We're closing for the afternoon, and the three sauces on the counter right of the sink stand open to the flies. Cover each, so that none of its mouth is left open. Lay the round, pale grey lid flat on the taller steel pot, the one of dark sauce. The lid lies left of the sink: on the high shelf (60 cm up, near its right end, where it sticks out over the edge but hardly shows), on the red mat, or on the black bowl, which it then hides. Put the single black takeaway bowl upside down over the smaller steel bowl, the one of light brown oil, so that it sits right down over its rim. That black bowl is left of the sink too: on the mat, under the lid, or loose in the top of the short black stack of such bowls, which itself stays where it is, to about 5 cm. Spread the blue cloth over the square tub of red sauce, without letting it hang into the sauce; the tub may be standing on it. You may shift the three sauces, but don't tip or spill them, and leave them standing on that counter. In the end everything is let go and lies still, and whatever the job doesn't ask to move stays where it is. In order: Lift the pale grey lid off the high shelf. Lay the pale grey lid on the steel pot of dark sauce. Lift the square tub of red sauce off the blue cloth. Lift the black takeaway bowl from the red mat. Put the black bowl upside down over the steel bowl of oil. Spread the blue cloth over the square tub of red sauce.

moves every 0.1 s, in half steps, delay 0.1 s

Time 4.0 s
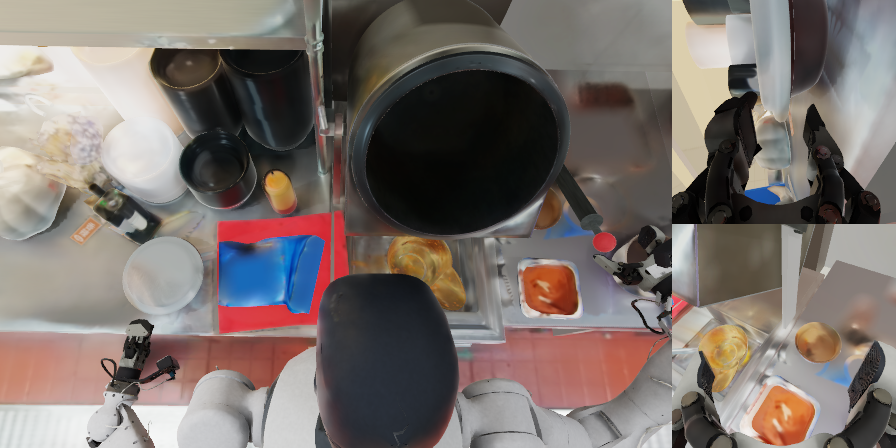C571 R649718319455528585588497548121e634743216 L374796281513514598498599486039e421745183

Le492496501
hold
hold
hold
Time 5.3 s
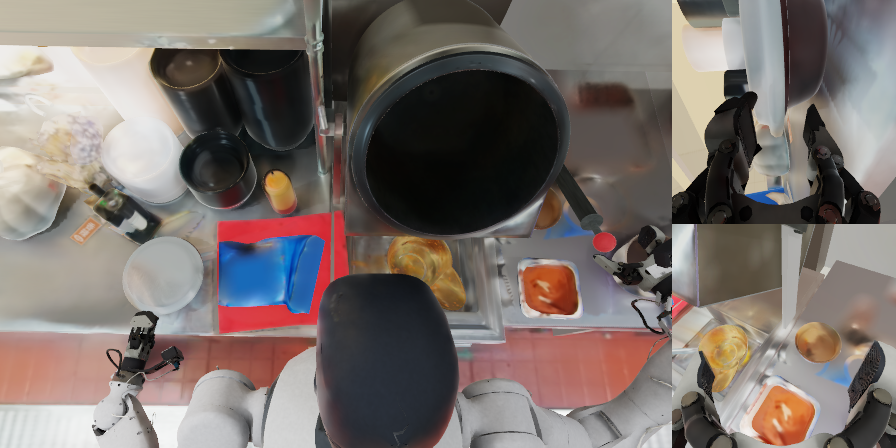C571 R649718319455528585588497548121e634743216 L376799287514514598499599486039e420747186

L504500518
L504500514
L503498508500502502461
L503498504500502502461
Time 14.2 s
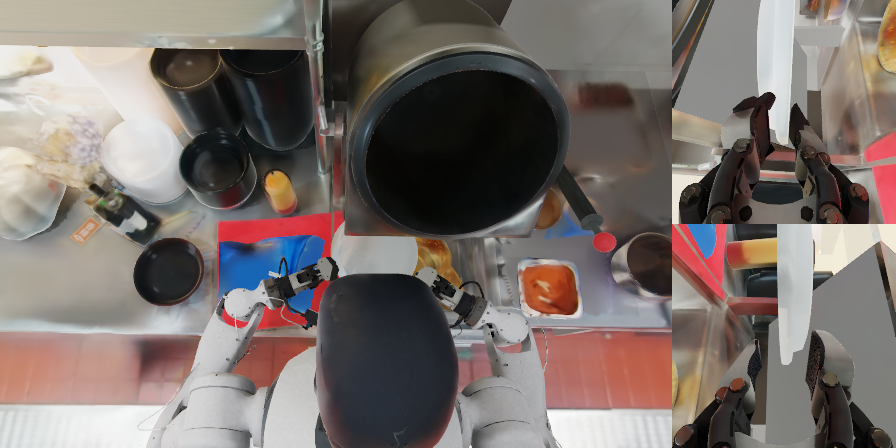C571 R550768308413500550499400498041e611759197 L503767313593492537508600503012e416762217

R487498508
R487498510
R487498510
R491500507e507500507
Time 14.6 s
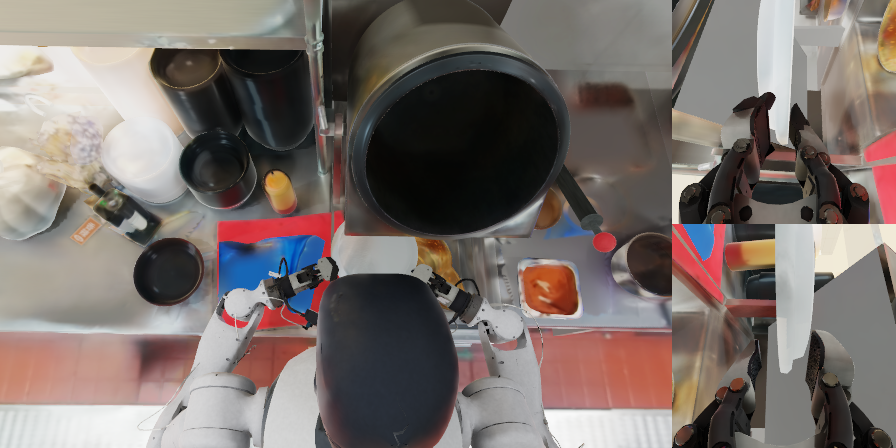C571 R547767310413500550499400498041e611760199 L503767313593492537508600503012e416762217

R496500503500500498460e508496503
R500500500500500498460
R500500500500500500473
R500502500500500500487
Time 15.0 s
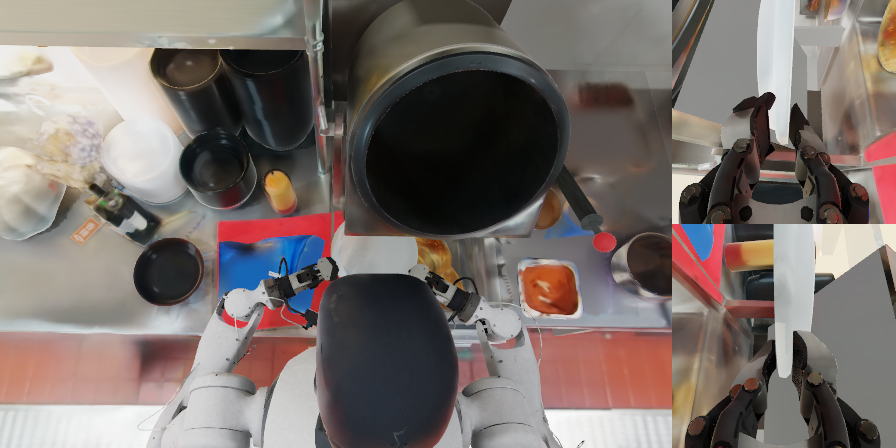C571 R547767310413501550498400498014e612760200 L503767313593492537508600503012e416762217

R500500500500500500487
R500500500500500500487
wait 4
L500500500500500500531
L500500500500500500531
L500500500500500500525
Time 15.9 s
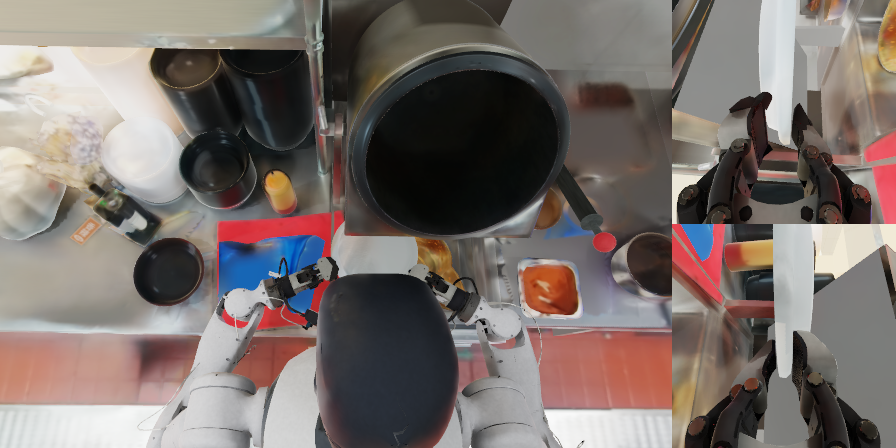C571 R547767310413501550498400498014e612760200 L503767313593492537508600503026e416762217

L500500500500500500506
hold
hold
hold
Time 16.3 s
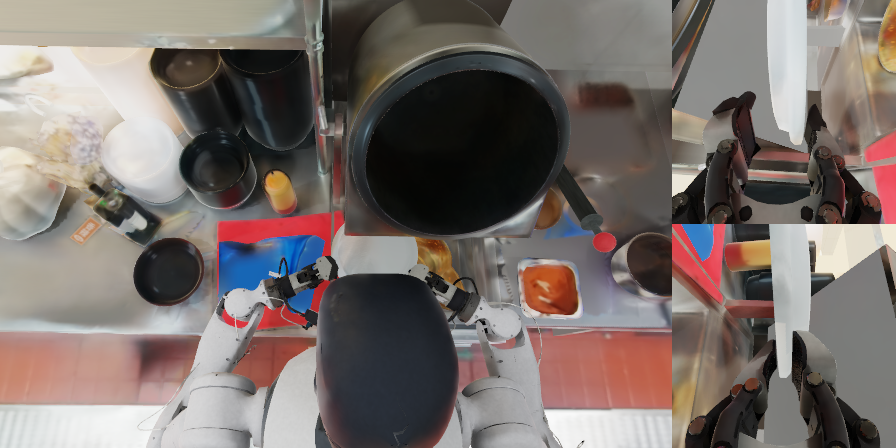C571 R547767310413501550498400498013e612760200 L503766313593492537508600503042e416762216

L483502494
L468502488
R512502498500504500490 L445504483496500501500
R522502497 L432506477494498499500
R522502497500506502490 L443506482494498501500
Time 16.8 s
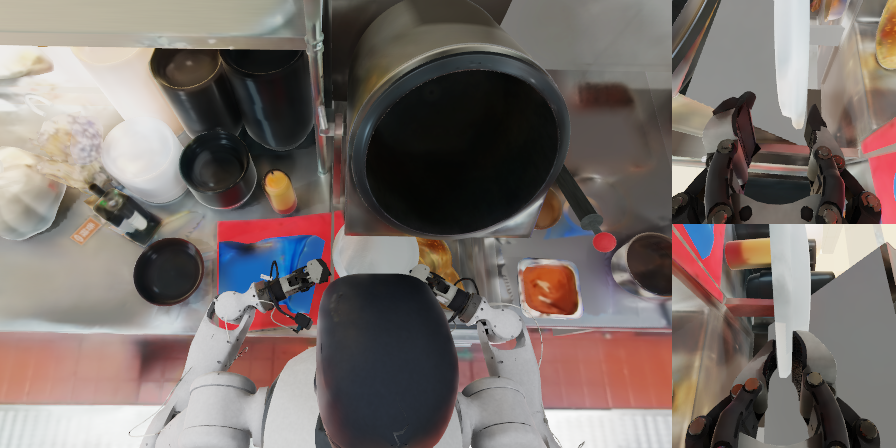C571 R548767310414501551498400498013e611759199 L496766310592491537509600502042e413759213

R539502492500512502490 L454502490484496500500
R563504489500516502490 L453494498475494497500
R551506491500512502490 L465494499482496499500
R551508491500514502490 L474494502484496498500e477476493
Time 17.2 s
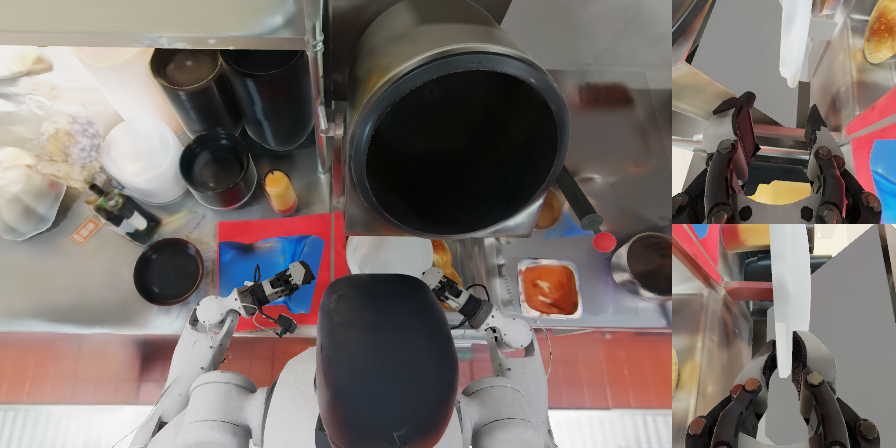C571 R556768309418499557499400497013e610757193 L486765309591494540511599490042e408754209

R563506487502516502490 L476492503477494497500e477476493
R577508485500520502490e499472464 L472492504473494498500
R549506491500514502490e503478477 L482494502486496498500
R547508489500512500490 L480494505486496500500
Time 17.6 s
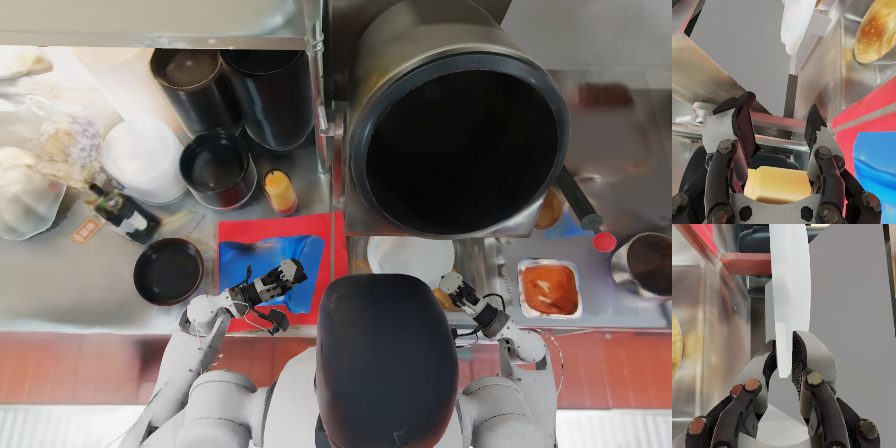C571 R568769307425497566501400496013e608753187 L482764310590498544514596476042e404750207

R561506489500516502490 L477494505477496497500
R577508487500520502490 L473488506475494497500
R549506491500512502490 L482494504486496500500
R549506491500512502490 L482494502486496498500
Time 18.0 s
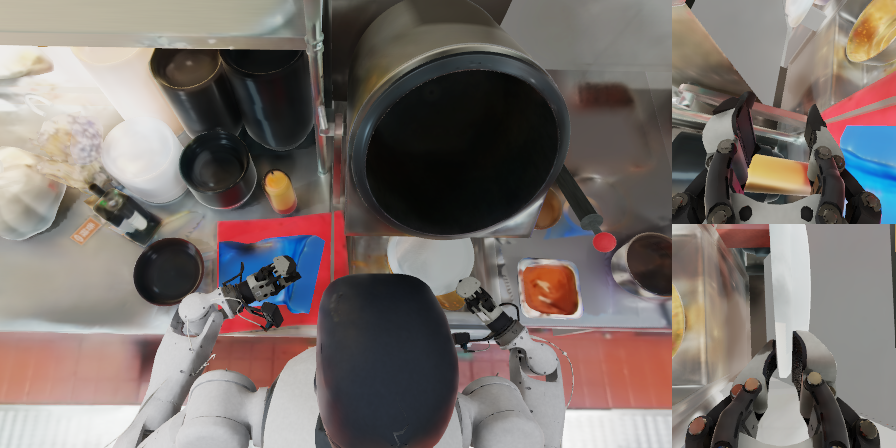C571 R580770305432496573501400495013e607751183 L477762311588503547516592463042e403748206

R563504487502516502490 L477494505477494497500
R577508485500520502490 L473490506475494497500
R549506489500512500490e503486490 L482492502486496498500
R549504489500512500490e505486491 L480492505486496498505
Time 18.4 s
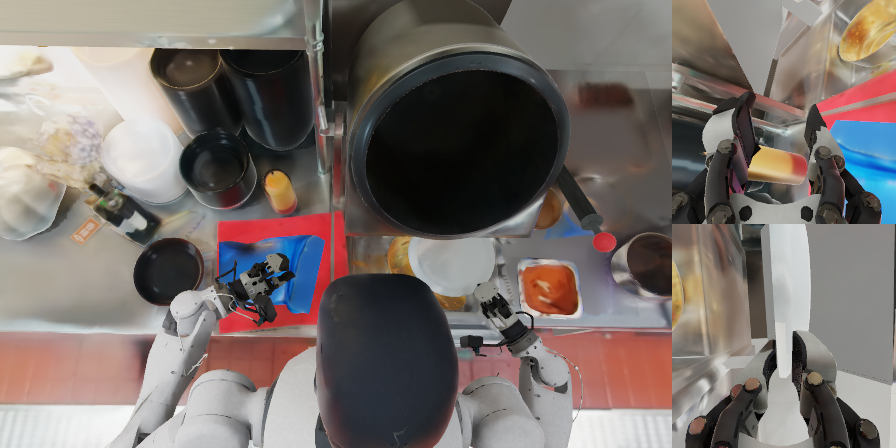C571 R592771303440494580502400494013e605749181 L473760312587508549520585451042e401746205

R561504485500514500490 L477492505477496497505
R574508484500516500490 L473488508475494497500
R549506489500510500490 L482494504486496500500
R549504487500512500490 L480492505486496500500
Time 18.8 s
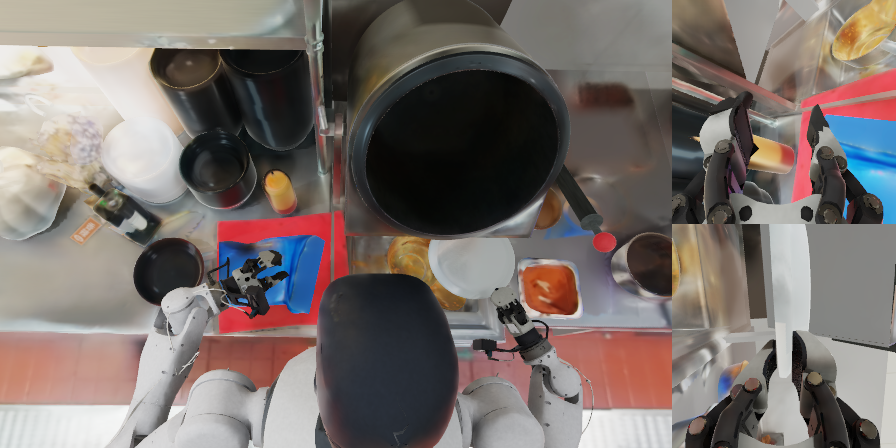C571 R603772301448494585502400494013e604747179 L469758313586513550523577440046e401744205

R560502481502514502490 L476492503477494497500
R576506477500516500490 L473488506477494497500
R551504487500510500490e508490497 L482494504486496498500e478474505
R549502487500510500490 L481492507486496498500e471466508
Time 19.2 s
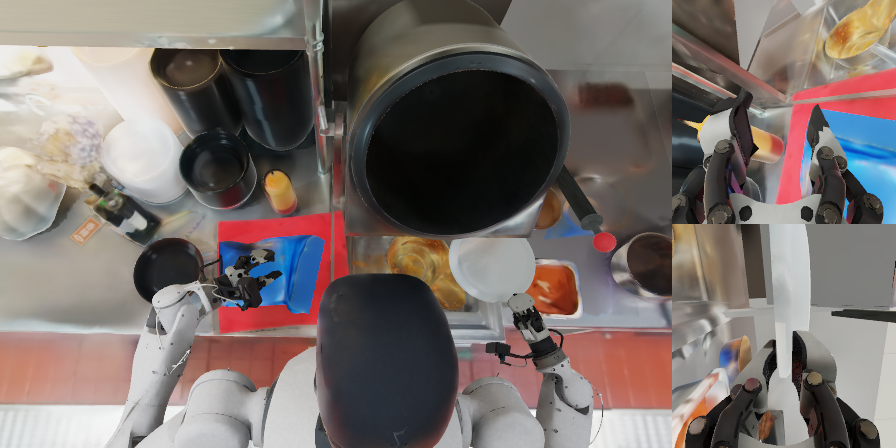C571 R615772297456493589502400493013e604747178 L465756314584518551527567431046e400743205

R558504484500512498490 L476496501478496499500
R574506478500514498490 L471492506476494499500
R548504485500510500490 L480494505484496498500e471460508
R549502487500510500490 L481492507486496498500e463446511
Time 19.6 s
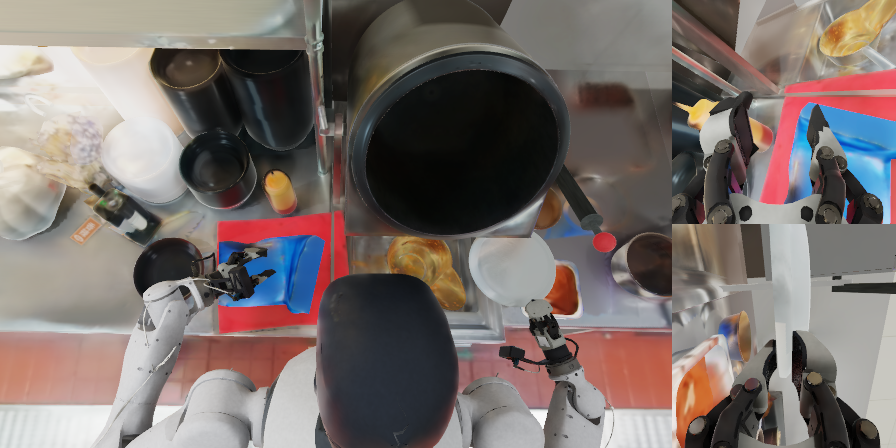C571 R626773294463493593502400493013e605746178 L461754315583523550531556423046e396738206

R560500483500512500490 L476500501476496499500
R574502480500516498490 L470494504476494499500
R549500487502510498490 L478494505486496500500e475454512
R549500487502510498490 L478494505484496498500e472442514
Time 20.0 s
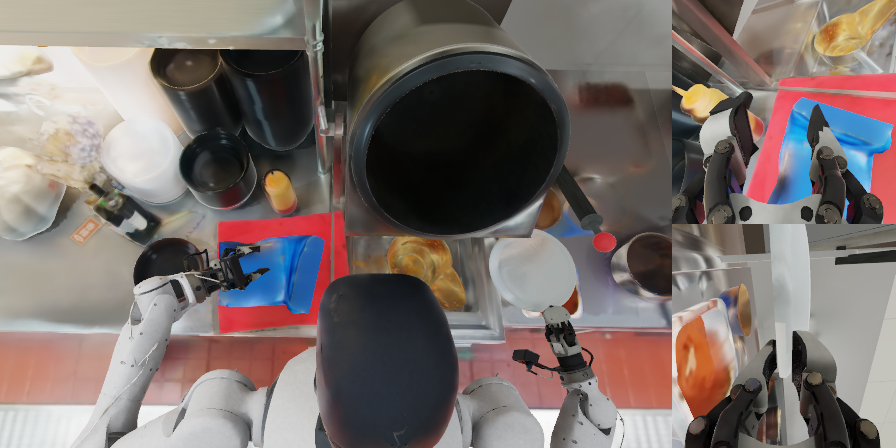C571 R637774291471493596501400493013e605745178 L457752316582528550535544417046e390731208

R561500485500512500490e517494506 L476498501476496499500
R574502482500514500490e519492507 L471496506476494499500
R549502487500508498490 L480496505486496498500e484460512
R549502487500510498490 L478496505484496498500e484454514
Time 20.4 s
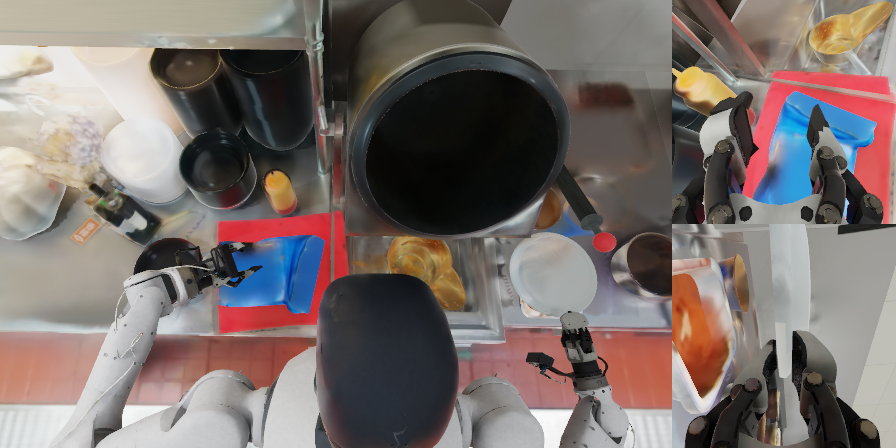C571 R649775287479493598501400493013e607745179 L453751317581533548538531413046e386722211

R561498485502512500490 L474496504476496499500
R574500482502514500490 L469492506476494499500
R549498489500510498490 L480494505486496498500
R549498489500510498490 L474502502486494498500
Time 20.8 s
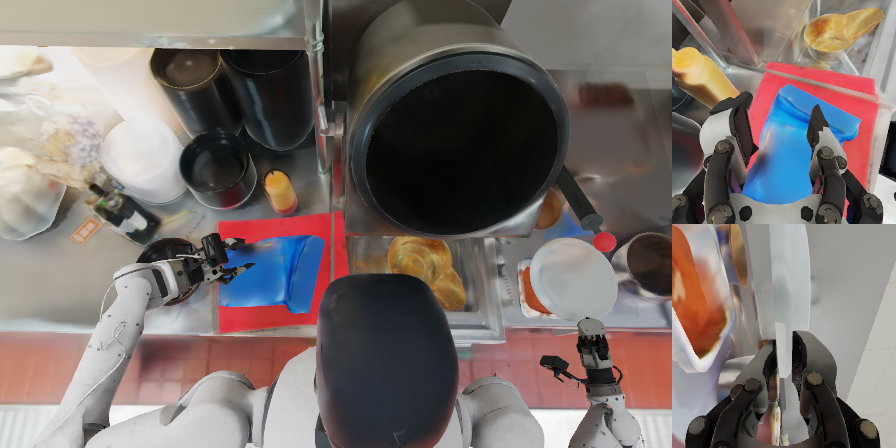C571 R660776284487493599500400493013e609746181 L449749318581538545541518411046e384715213

R561500485500512500490 L464508499482490499500e497474496
R574502482502514500490 L456510502482486499500e497472494
R547498489502510498490 L470510500486490500500
R549498489502510498490 L463516497488488498500
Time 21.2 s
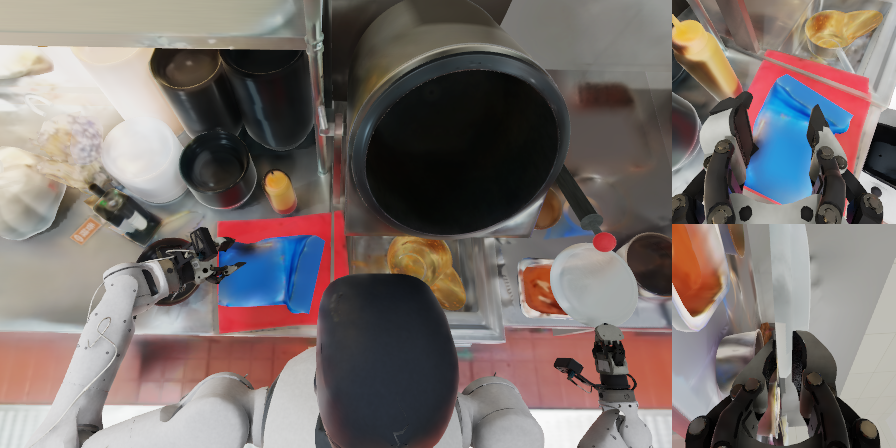C571 R671777280495493600500400493013e611746183 L443750318578542546547507412046e384712213

R563500485500512500490 L451524495488482498500
R576498481500514500490e527494520 L439530494486478498500
R549496491502510498490 L459518496490486497500
R547500491500510498490 L457520496490486497500
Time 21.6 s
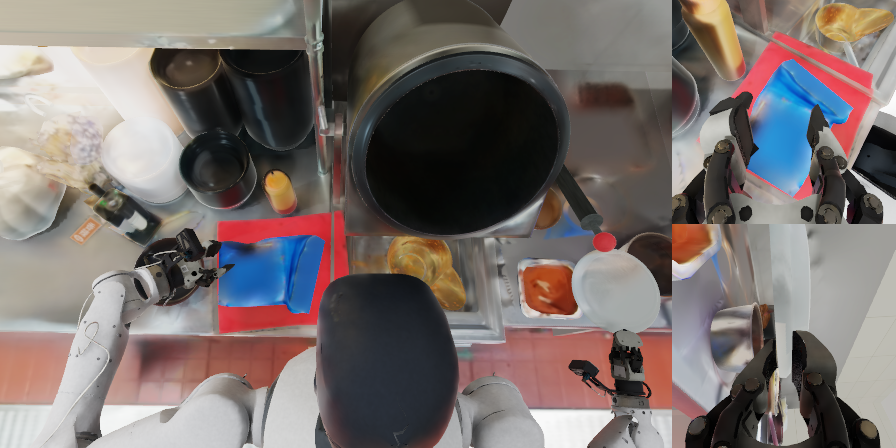C571 R683777277504493600499400493013e615746186 L434755317574545550557498418046e385711209

R561502485500512500490 L447526493488482498500
R574500482500514500490 L436532491484478498500
R549496491502510498490 L457520494490484499500
R549496491502510498490 L457520496490484499500
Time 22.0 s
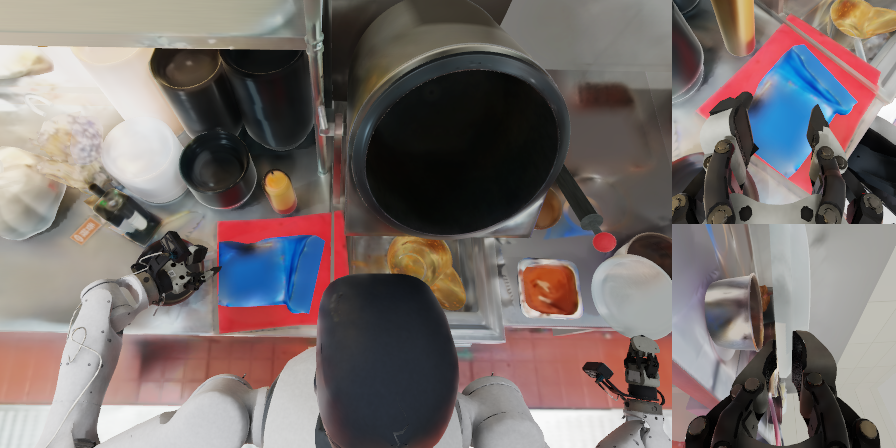C571 R694778274512494599498400494013e619747191 L425759316569548554566490426046e386710206

R563498485502512500490 L449526493488480498500
R574498484500514500490 L436532491486478498500
R550498493500508498490 L459522494490486497500
R544496494502508498490 L455522494490484497500
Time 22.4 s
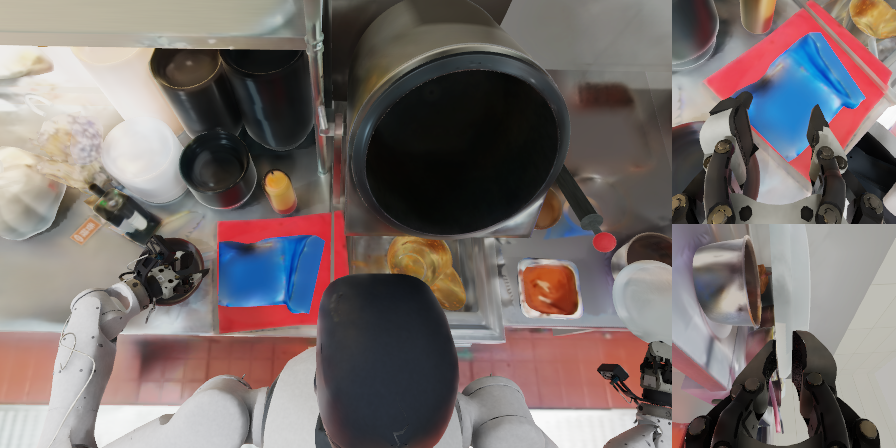C571 R706779270520494598498400494013e623747197 L416764315562552558574483435046e387710203

R551498489502510500490 L440528492486478498500e507510489
R555496488502512500490 L434532491484478498500e507514489
R542494494500508498490 L438530492485478496500
R528494498500504498490 L434532491486476498500
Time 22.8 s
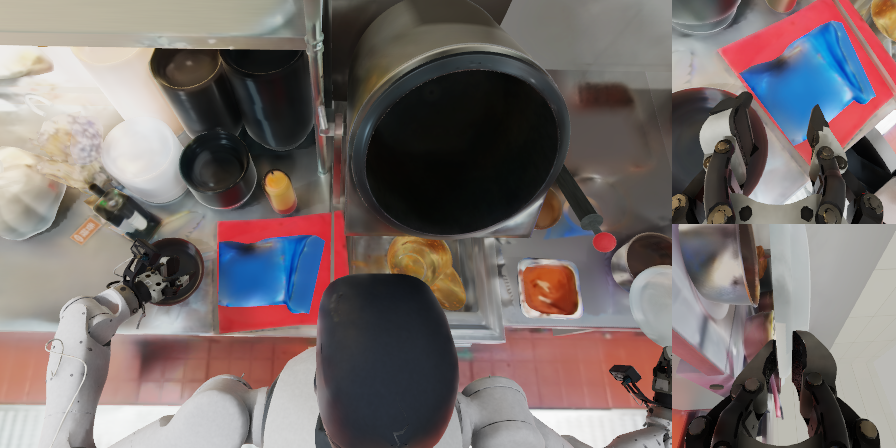C571 R715779267526493596497400494013e627747204 L405769313555557561582476448046e387710202

R522496499502504500490 L436534489486478498500
R514496502 L438534489483478496500
R506494503 L434536489481476497500e502512500
R503494504 L438534489484478498500e502518500
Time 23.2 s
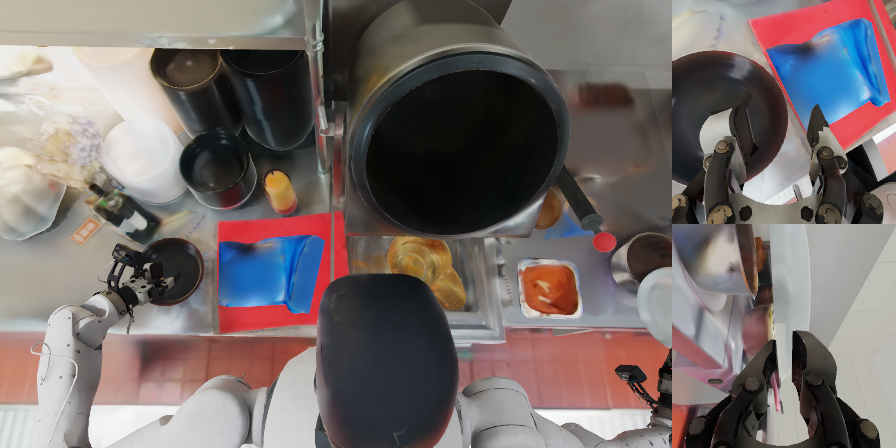C571 R718780267529493596497400494013e630746209 L392776312546562563589469465046e387710202

R502496502 L438528492488476498500
R500496502 L434532491485476496500
R501494504 L440532488483478496500
L438534487484478498500
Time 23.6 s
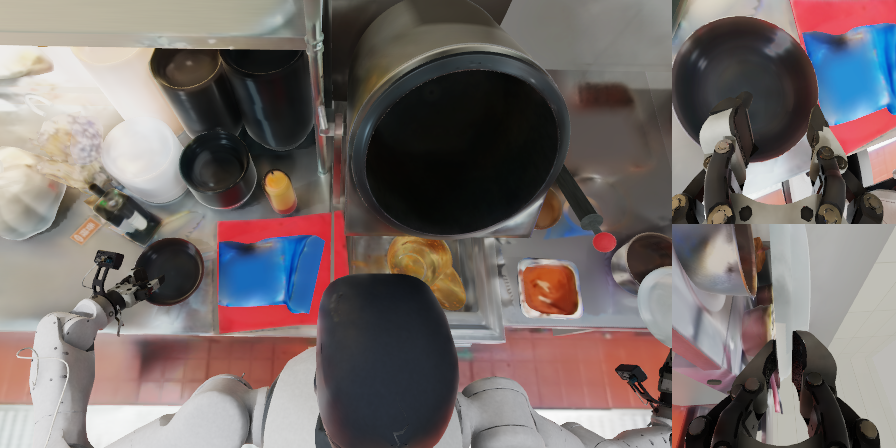C571 R718779267528493596497400493013e630746210 L380782310537568563592464484046e387711204

L436534489484478498500e494506517
L438534489483478496500e495506519
L447526493488482498500
L454522492490484499500
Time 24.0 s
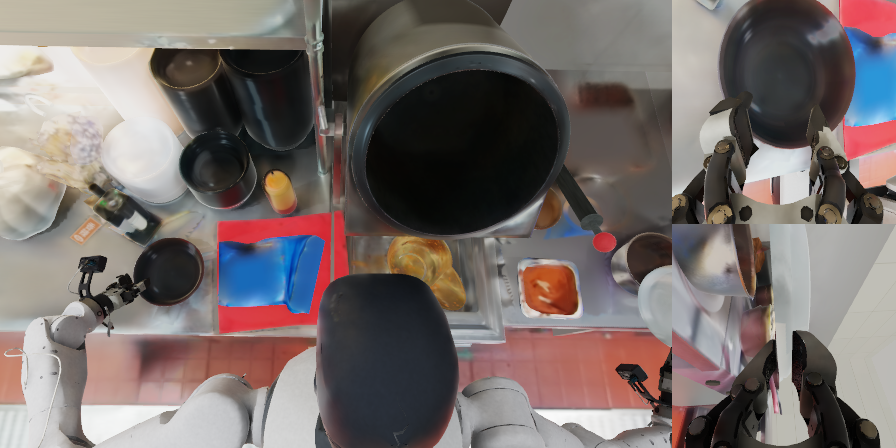C571 R718779267528493596497400493013e630746209 L368788308530574560592461502046e385711207

L463518493492486499500
L471516494492490497500
L475514495494492499500
L481510497496494501500
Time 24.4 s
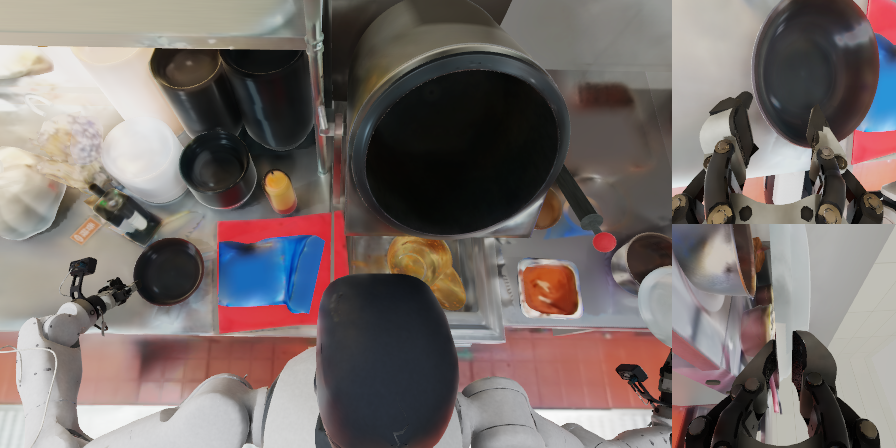C571 R718779267528493596497400493013e630746209 L361792306525577558591461513046e384711210

L486506498496496501500
L486506498496496499500
L486506498496494499500
L485508496496494501500
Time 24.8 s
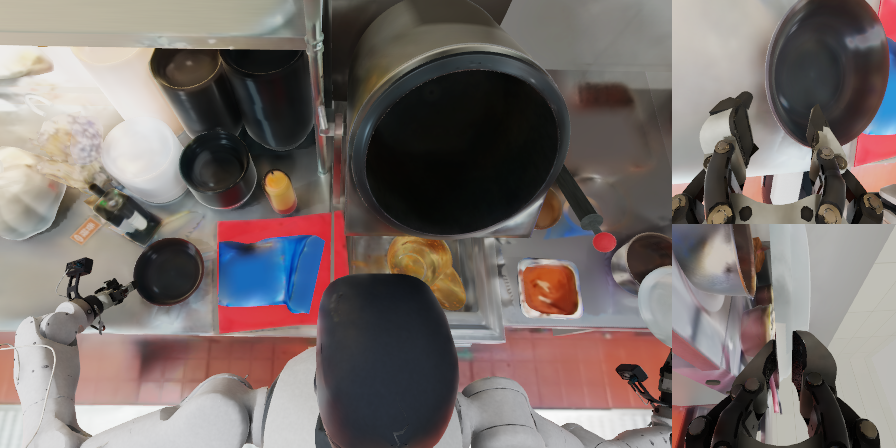C571 R718779267528493596497400493013e630746209 L358793306524579557590461517046e384710212

L486506498
L488506498498496500500
L494502499
hold
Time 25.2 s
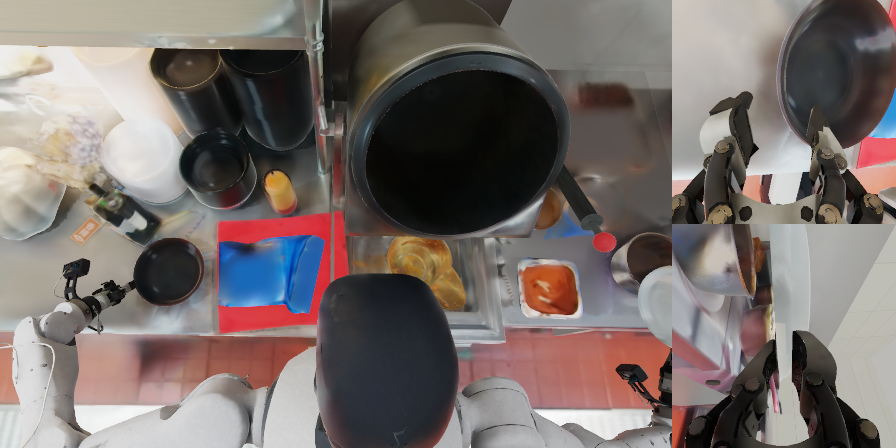C571 R718779267528493596497400493013e630746209 L356794306522580556590461520046e383710212

hold
hold
R500504526498502500490
R499506553496504501490
R490510572494502501490
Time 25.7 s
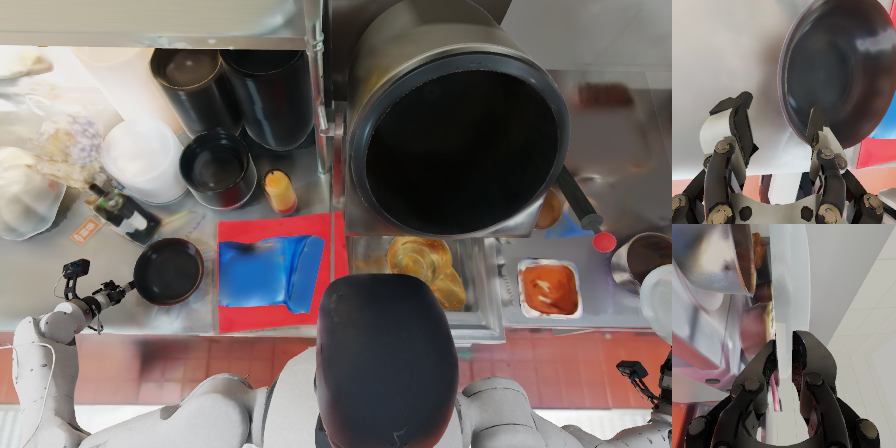C571 R719779270531493595497400494013e629746208 L356794306522580556590461520046e383710212

R488512574494504501490
R488510574496504501490
R488510574496504501490
R492508574496504503490
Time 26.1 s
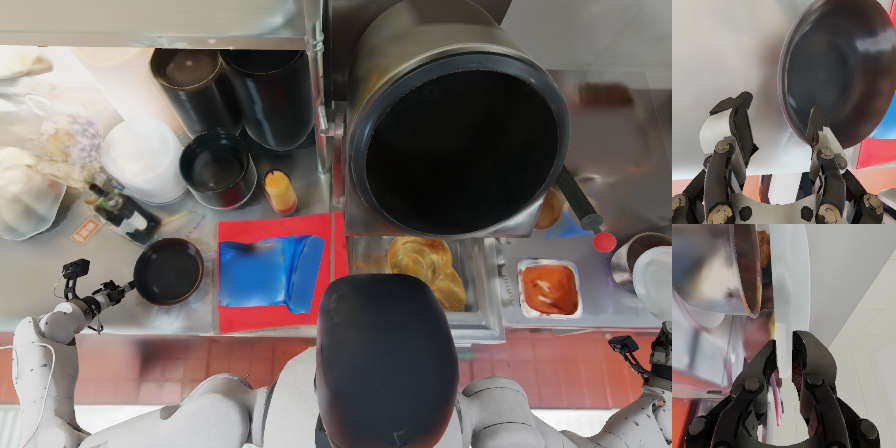C571 R719781284535497594497400498013e627748206 L356794306522580556590461520046e383710212

R491506568496502503490
R493502549
R495508537
R500518528500502498490
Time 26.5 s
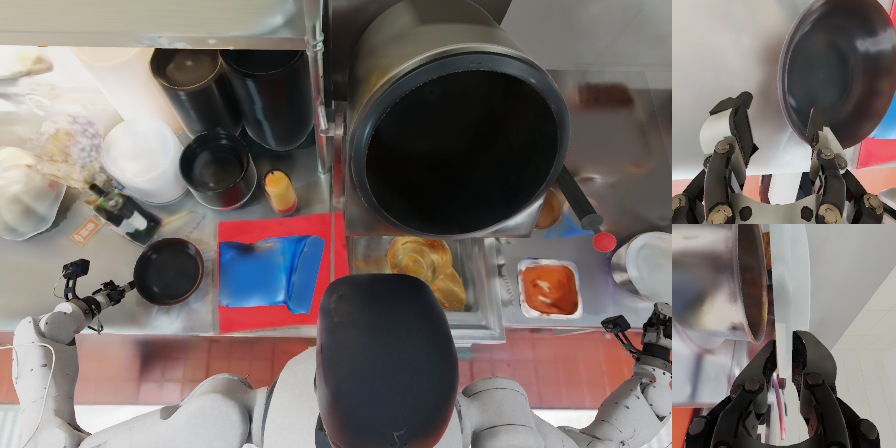C571 R718783295537500593499400500013e627749209 L356794306522580556590461520046e383710212

R501520524
R501516520
R500508514
R499506510e506496511
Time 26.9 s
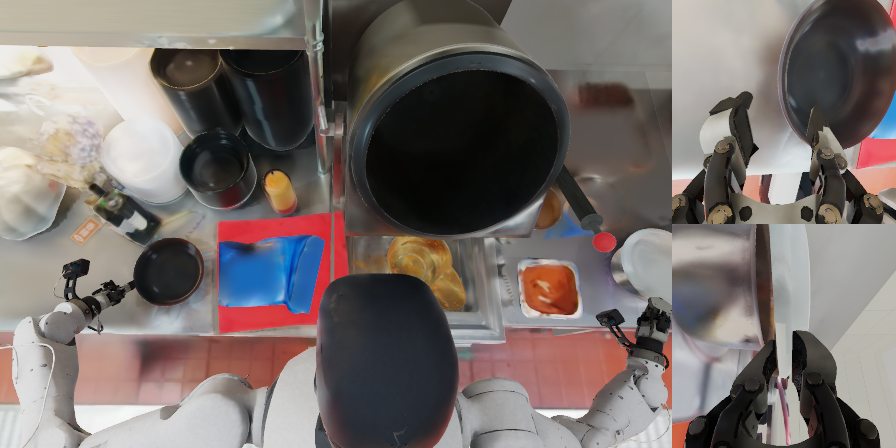C571 R718787299538500592499400501013e628751213 L356794306522580556590461520046e383710212

R501508506
R501514506
R501514506
R499516504
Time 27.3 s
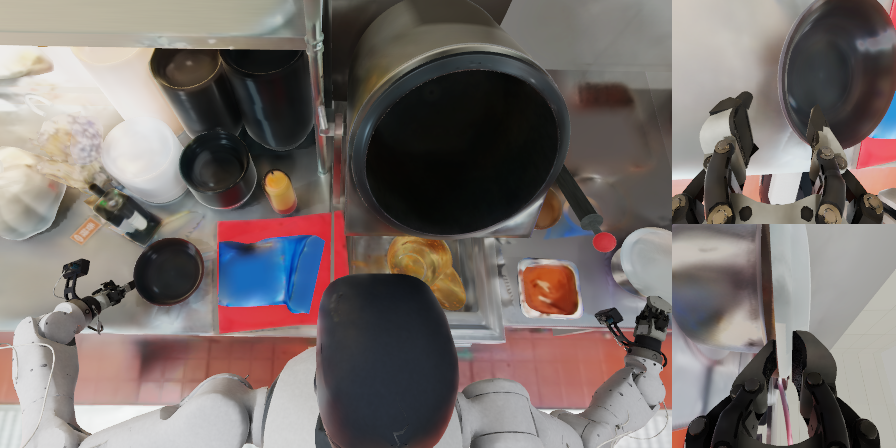C571 R718788300538499592498400500013e629751216 L356794306522580556590461520046e383710212

R498514502496500501520
R498510502496500501520
R498504500498498500517
hold
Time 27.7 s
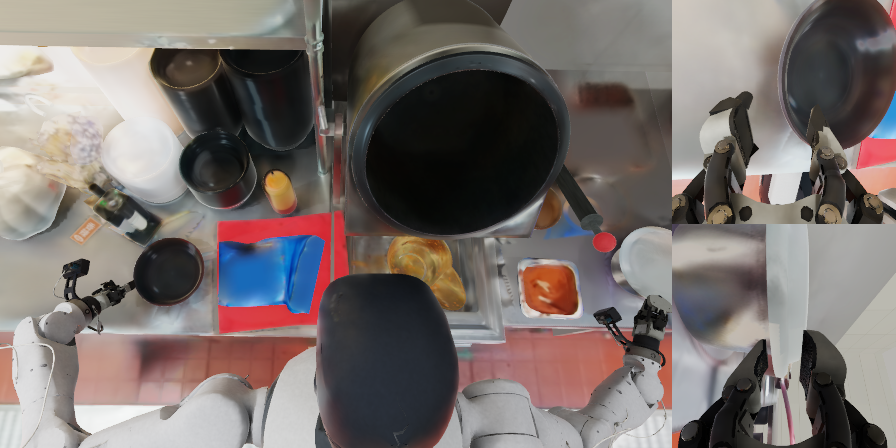C571 R718790300539500592498400501030e629751218 L356794306522580556590461520046e383710212

hold
hold
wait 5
R494500489
R489500477
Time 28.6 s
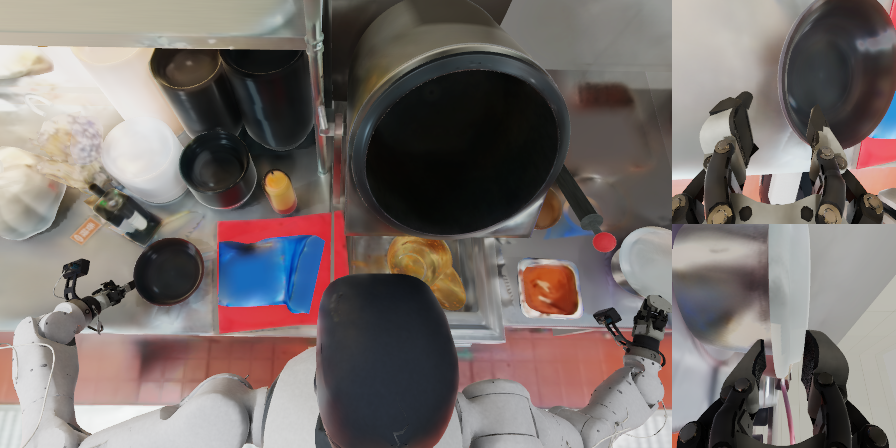C571 R718790300538500593498400501032e628751216 L356794306522580556590461520046e383710212

R472498461497504506505
R459496455495508511505
R439488466490510518507
R431484481487516524500
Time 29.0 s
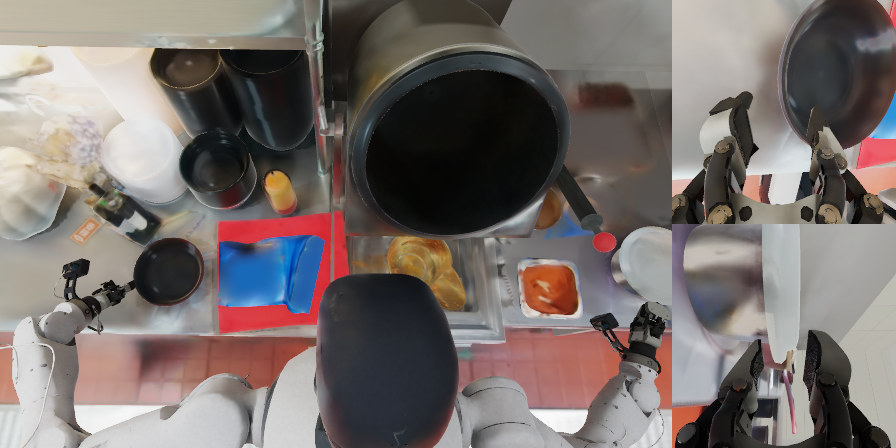C571 R713789294542504591504400503037e625749203 L356794306522580556590461520046e383710212

R423472497486516526507
R423470499486516528505
R449476499492510517500
R452476501492510517505
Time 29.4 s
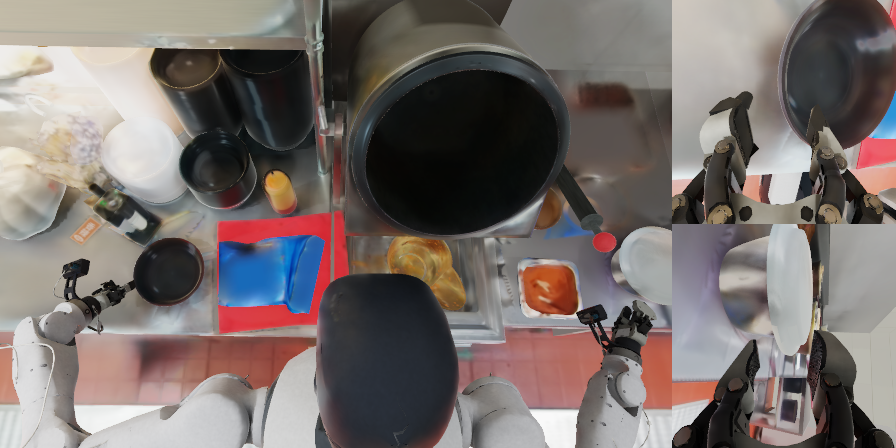C571 R699784294550522584523403511044e618742186 L356794306522580556590461520046e383710212

R445478498487516524500e483474466
R454474504494510515500e491480477
R454478502492510515505
R443478500487518524500
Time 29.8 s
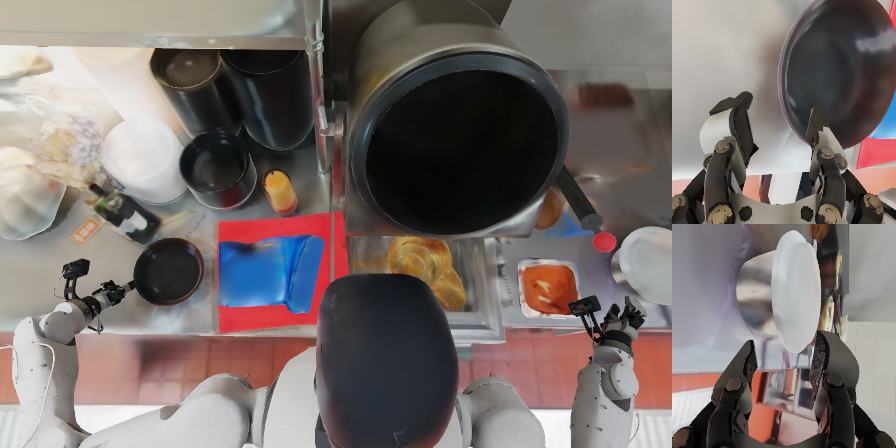C571 R690781294554534577537408515049e615739181 L356794306522580556590461520046e383710212

R454472506494510517500
R452474507494510517500
R445478500487518524500
R453472511494510515500
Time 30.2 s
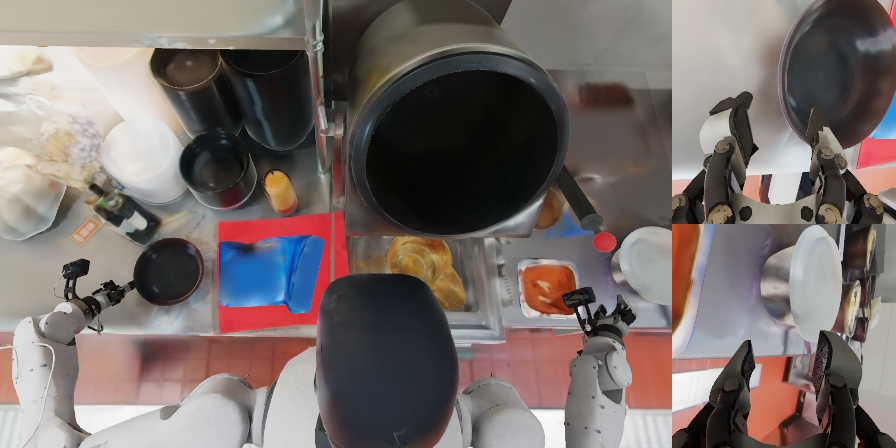C571 R681778294555549567553417517053e614739180 L356794306522580556590461520046e383710212

R456482514494510515500
R441498510489516526500
R427502524490516528500
R429512526487516526500
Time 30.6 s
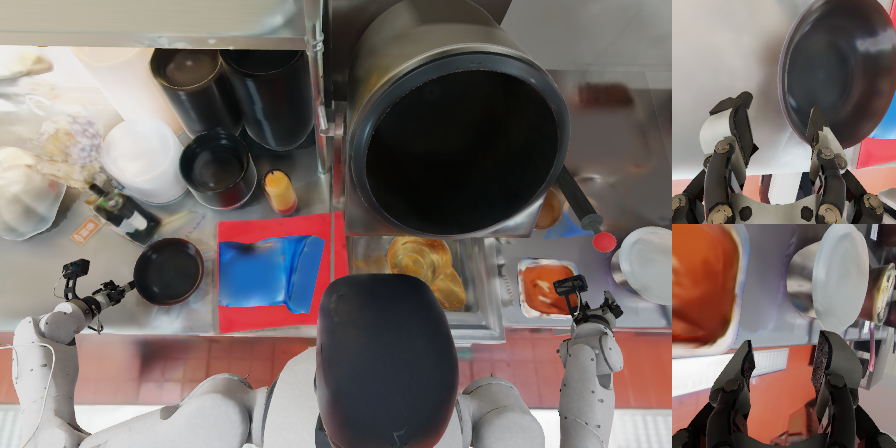C571 R670777295553563557568428516053e616742184 L356794306522580556590461520046e383710212

R452508521494510517500
R452508521494510517500
R444520516489516524500
R454510521492508517500
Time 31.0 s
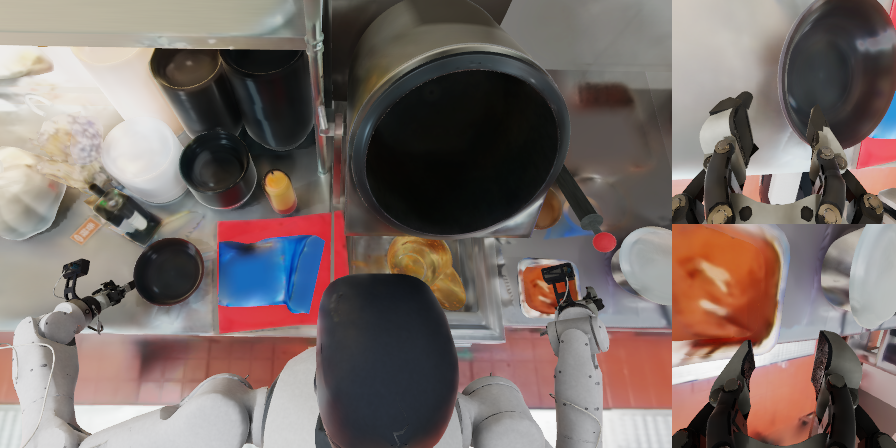C571 R659780298548575546580441512053e621745192 L356794306522580556590461520046e383710212

R454510521492508517500e542480541
R444520516489516524500e554466551
R458514514490508514500
R460512516490508514500
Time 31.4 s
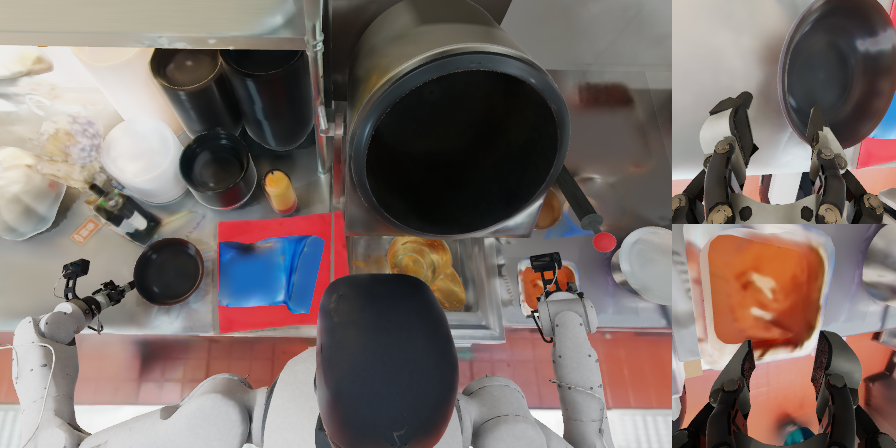C571 R649784301540584537589454508053e629742201 L356794306522580556590461520046e383710212

R451518513489514522500
R458512516492510517500e543450545
R468510515494508513500e541438537
R475512508491506509500
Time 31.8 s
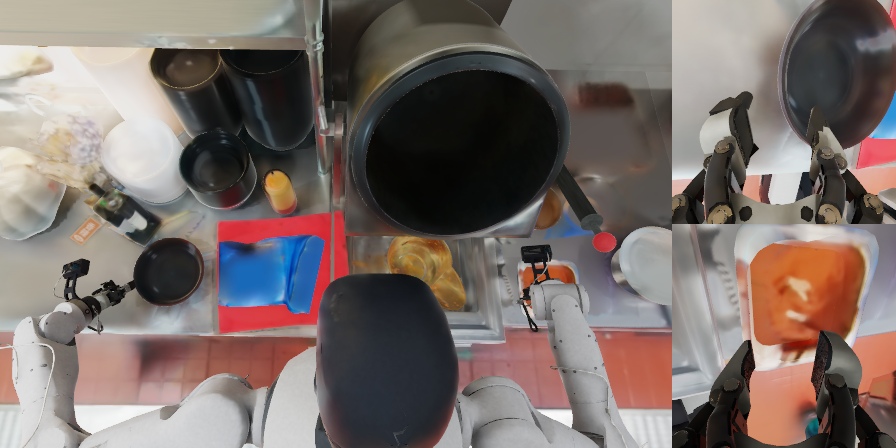C571 R640787304531591529595467502053e635737209 L356794306522580556590461520046e383710212

R477512505493506509500
R480506505495506507500e520462526
R482504504497506506500e521454523
R490504503496502503500
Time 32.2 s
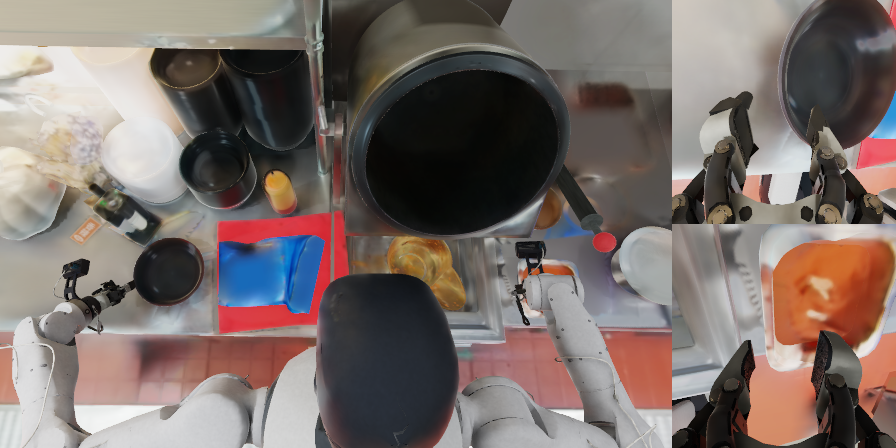C571 R635789305525594525597474499053e640730215 L356794306522580556590461520046e383710212

R492506501496502503500
R490506501497504505500
R486506502497504506500e511468519
R488504504497504505500e511464519
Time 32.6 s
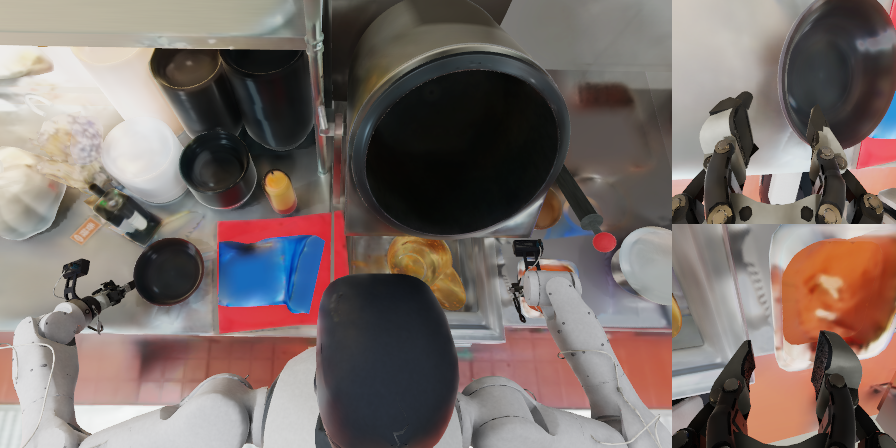C571 R632790306523595522597477497053e642725218 L356794306522580556590461520046e383710212

hold
hold
hold
hold
